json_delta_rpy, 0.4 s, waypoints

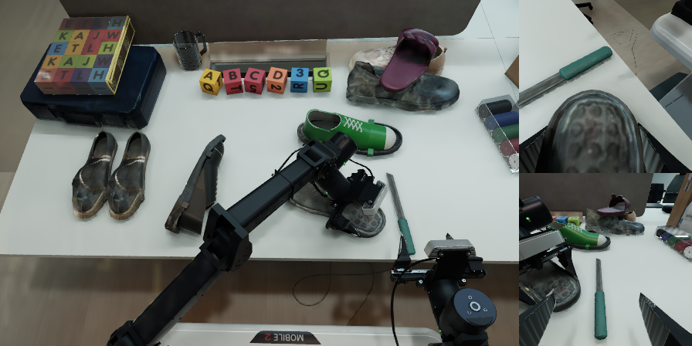R 239 -285 110, 97 5 -24, 5 -100 0, 88. L 319 -189 18, -42 -65 -64, -86 52 3, 86. Camera -1 -4 853, 46 8 -88, 4 -100 -6

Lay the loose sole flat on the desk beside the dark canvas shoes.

{"left": {"position": {"x": -7.4, "y": 32.7, "z": 61.0}, "rotation": {"roll": -0.5, "pitch": 0.1, "yaw": -0.2}, "grip": 0.52}}
